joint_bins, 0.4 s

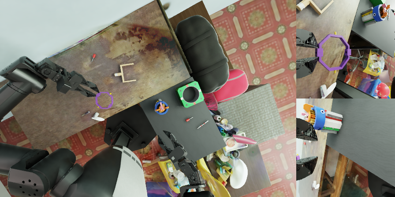R joints 139 -100 -128 -149 127 -40 -28, 258 -74 135, 3 71 -71, -100 4 0, 34. L joints -99 122 -119 -114 28 -18 -79, 184 366 111, -3 -71 -70, -100 4 0, 20. Camera 416 173 819, -8 -7 -99, 66 -75 0

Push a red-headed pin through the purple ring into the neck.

128 128 128 128 128 128 128 96 130 123 134 124 133 137 135 0
